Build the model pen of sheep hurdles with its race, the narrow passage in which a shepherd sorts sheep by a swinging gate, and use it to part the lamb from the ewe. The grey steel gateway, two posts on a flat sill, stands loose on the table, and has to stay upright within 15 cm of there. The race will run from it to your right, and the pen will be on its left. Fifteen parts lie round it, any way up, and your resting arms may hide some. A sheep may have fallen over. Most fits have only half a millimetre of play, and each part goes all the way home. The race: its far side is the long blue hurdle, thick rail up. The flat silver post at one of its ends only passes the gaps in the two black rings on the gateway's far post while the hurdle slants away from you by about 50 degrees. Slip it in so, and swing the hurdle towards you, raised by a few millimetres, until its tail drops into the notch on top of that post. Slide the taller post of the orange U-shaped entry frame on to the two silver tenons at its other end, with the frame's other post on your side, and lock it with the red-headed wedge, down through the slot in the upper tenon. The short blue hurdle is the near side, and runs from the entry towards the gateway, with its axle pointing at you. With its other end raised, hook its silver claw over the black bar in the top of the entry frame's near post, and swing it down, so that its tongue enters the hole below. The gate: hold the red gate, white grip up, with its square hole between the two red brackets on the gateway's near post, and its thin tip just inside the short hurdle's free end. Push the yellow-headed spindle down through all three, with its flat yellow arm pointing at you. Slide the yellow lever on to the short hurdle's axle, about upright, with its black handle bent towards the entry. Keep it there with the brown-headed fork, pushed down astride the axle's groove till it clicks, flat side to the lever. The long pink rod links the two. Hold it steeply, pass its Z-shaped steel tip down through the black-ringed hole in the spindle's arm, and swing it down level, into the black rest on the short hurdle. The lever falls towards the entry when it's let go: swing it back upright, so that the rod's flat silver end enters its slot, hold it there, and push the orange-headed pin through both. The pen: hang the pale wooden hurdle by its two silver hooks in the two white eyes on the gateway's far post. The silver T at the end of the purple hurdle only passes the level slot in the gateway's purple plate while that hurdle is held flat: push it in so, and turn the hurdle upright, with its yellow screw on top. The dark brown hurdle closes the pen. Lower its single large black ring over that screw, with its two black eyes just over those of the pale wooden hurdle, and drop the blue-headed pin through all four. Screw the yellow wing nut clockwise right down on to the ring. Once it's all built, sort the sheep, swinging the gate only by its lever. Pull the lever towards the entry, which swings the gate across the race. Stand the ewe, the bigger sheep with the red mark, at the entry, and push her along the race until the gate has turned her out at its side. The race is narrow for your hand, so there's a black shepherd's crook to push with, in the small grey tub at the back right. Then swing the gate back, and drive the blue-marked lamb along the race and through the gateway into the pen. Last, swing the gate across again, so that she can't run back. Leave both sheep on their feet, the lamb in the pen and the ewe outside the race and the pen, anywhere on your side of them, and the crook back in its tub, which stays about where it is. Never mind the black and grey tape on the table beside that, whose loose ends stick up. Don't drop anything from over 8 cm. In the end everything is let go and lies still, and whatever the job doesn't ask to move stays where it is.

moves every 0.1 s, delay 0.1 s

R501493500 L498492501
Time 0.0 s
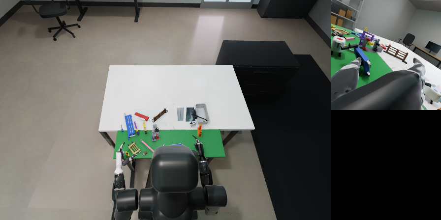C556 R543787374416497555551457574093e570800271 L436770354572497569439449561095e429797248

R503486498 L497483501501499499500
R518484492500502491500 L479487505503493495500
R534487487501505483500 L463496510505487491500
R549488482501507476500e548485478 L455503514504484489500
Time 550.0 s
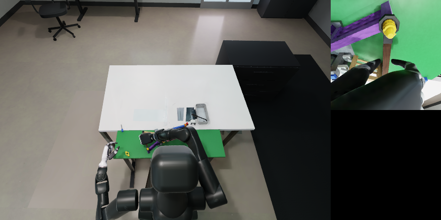C556 R460796380484592536406497466020e529713354 L416768361584500555450459576021e408790258

hold
R501491500
R502484499500501500500
R502478499
R501476499
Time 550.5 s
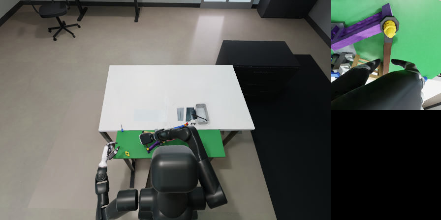C556 R461793379485592536406497467020e530711354 L416768361584500555450459576021e408790258

R500484500
R500492501
R500498501
hold
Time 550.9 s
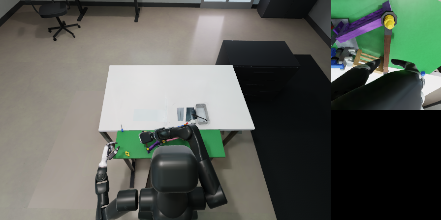C556 R461789379485592537406497467020e531706354 L416768361584500555450459576021e408789259

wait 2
R510495499500503504500 L499503505499500504500
R520491497500506506500 L499507509498501508500
R540488493498511510500 L499509513497502512500
R552485491497514514500 L498510515497503515500
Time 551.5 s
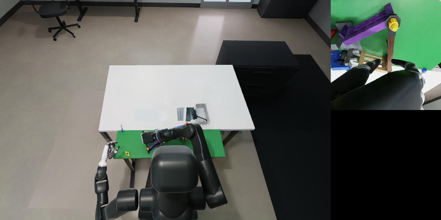C556 R466786378481590538404491472020e538705355 L415770362583507555453457577021e407789260

R559487491496515514500e588515509 L498511519499504521500e487494523
R559490492496515513500e612551502 L497511522500504525500e487493527
R562491493495519516500 L496509524502504525500
R570495492493522519500 L497508523503505526500
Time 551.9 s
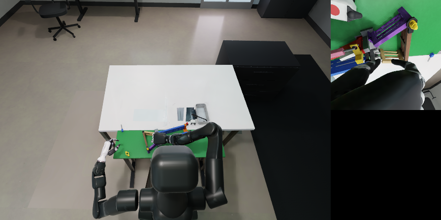C556 R481779375473587542404477484020e564708358 L414776368581529551468450580021e403787266

R575500489492522519500 L497507520503505522500
R576501487492521519500 L498504517504504518500
R575502486493521518500 L498503513504503515500
R573501485494520517500e564545421 L499503511503503512500
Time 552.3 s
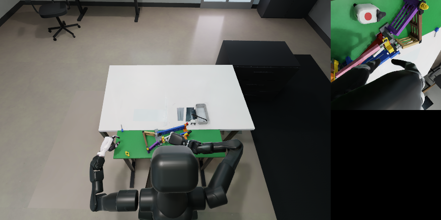C556 R508773372460579546414450512020e604736340 L413780376570554548492440579021e397782275

R570503484494519516500 L498503510503503512500e461458505
R568505485494519515500 L496506508502504515500e455446508
R566505484494518514500e534515422 L492508509503505520500
R565505484494518515500 L492508513504505523500
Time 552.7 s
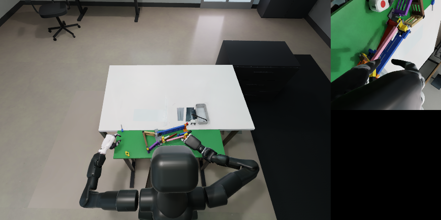C556 R532769369454571553435432533020e624748313 L414783380563561549504435576021e387770279

R564506483494518514500 L493506515505507526500e482459528
R563506484494518513500 L496503519508508525500e489467530
R565505484495518514500 L496505519508509526500
R566506483494518514500 L494501522509508525500
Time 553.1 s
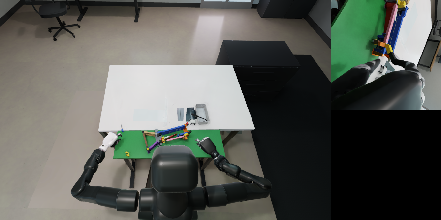C556 R555766365451562561461421548021e632747289 L412788384543576548534437570021e380755288

R569508483494519514500e505487441 L497502522509509524500
R568506483494519515500e501490442 L500504520509510523500
R562510482494518515500 L500504521508510524500
R555512483495515512500 L499503521508509523500
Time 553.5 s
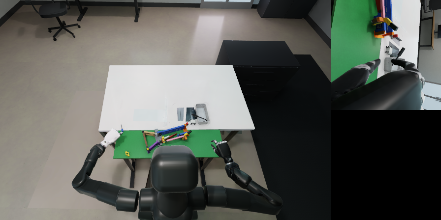C556 R580764361453553570493418558021e635741271 L410792391521583552563448557021e380751298

R540511486496511509500 L501504521507510523500e506484527
R530509490497508506500e496499479 L502506519505511523500e506482529
R515506494498504503500e496504485 L500504520505511523500
R507504496498502501500 L500499522505510522500
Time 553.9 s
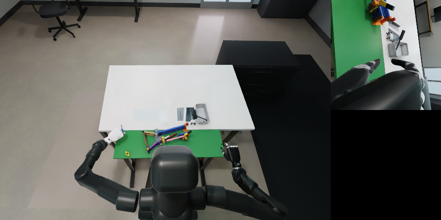C556 R594766358457551575510420560021e635738262 L410797395503584554583467545021e382747306

R501503497 L502501519504509519500
R500502498 L503502516503508516500
L501503513502506513500e507483520
Re497507495 L502502511501505512500e507481520
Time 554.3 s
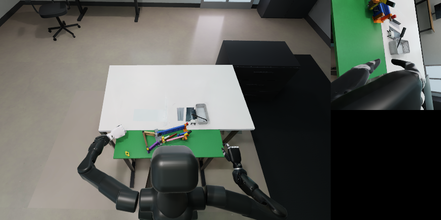C556 R596767357458551575512421561021e634739260 L409799402486579559594492532021e385744314

Re497507495 L500503511501504508500
L500503513502502503500
L500506507
L501505502
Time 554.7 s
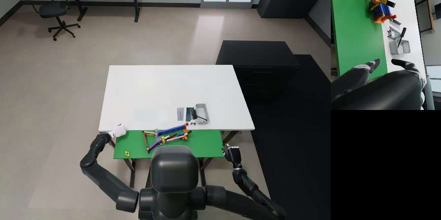C556 R596767357458552574512422561021e633740259 L409800406482577561596500529021e388741319

hold
hold
hold
hold
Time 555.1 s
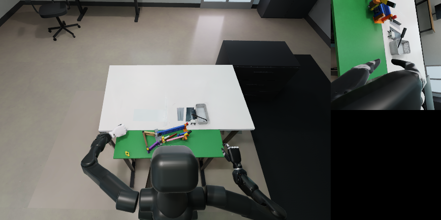C556 R596767357458552574512422561021e633740259 L409802406482577561596500529021e388741320

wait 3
L500503501
L499506501
L500506501
L500507502
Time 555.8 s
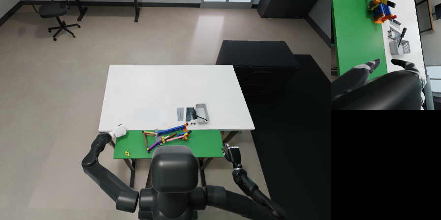C556 R596767357458552574512422561021e633741259 L409803407482577561596500528021e389742321

L499508502e505497508
L499507502e505495508
L499505503
L501501506
